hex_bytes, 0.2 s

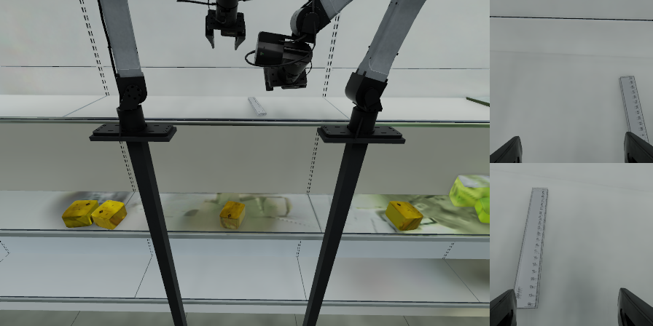R 106 155 747, -10 54 83, 99 -5 15, 67. L -64 48 836, -13 75 65, 99 8 11, 68. Camera 255, 0 50 87, 100 0 0

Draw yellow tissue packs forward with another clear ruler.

7FE8078037FC7FF7F94D28008008008008008004D9
